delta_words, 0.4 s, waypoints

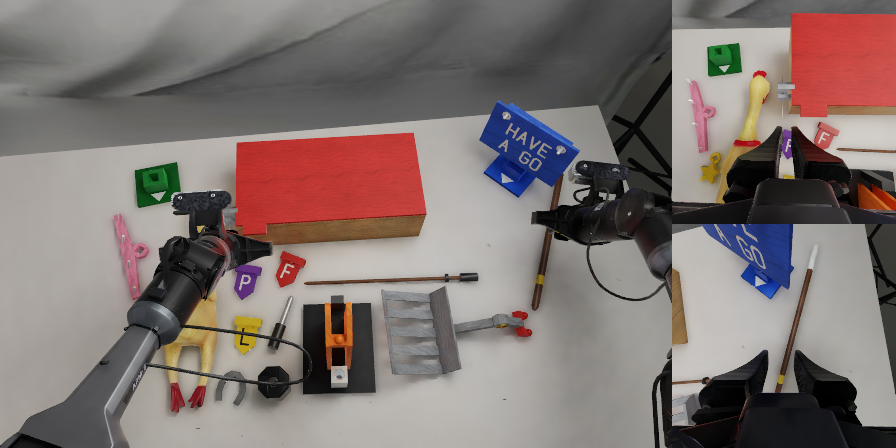R 383 789 370, -5 93 36, 99 9 -10, 30. L -177 768 330, -2 86 52, 100 -1 5, 12. Camera 899, 0 90 43, 100 0 0

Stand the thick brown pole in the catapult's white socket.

R left 10 down 23 near 21 cw 10 tipright 5 open 1 L left 5 down 11 away 10 tipaway 1 ccw 1 tipleft 1 open 1
